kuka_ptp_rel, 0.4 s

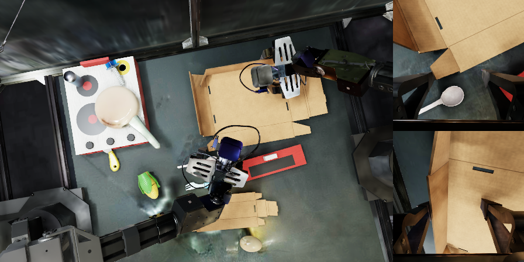R joints -48 13 30 5 24 -60, 316 -184 24, 25 29 -92, -96 -7 -28, 62. L joints 2 28 9 44 47 -91, 115 -7 23, 51 -20 -84, -44 -90 -5, 64. Camera 131 54 767, 7 -2 -100, -19 -98 0

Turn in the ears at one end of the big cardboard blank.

R: PTP_REL {A1 0.22, A2 -0.04, A3 -0.11, A4 -0.93, A5 0.04, A6 0.74}
R: GRIP(63.5)
L: PTP_REL {A1 -0.18, A2 -3.19, A3 3.07, A4 0.59, A5 0.06, A6 -0.65}
